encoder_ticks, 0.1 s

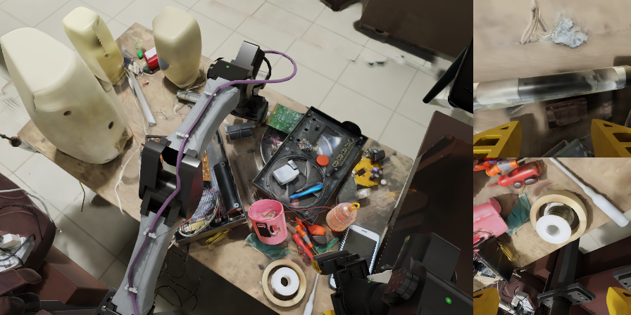R joints -7 85 75 -83 -22 39, 242 -128 168, -1 37 -93, -73 -63 -25, 72. L joints 5 149 140 -60 5 -3, 580 194 49, 35 -5 -93, 10 -99 9, 46. Camera 150 0 757, 37 20 -90, 48 -88 0
1966,3013,2896,1107,1803,2497,72,2104,3744,3641,1360,2101,2016,46

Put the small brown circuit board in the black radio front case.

1966,3013,2896,1107,1803,2497,72,2103,3748,3621,1381,2101,2016,47
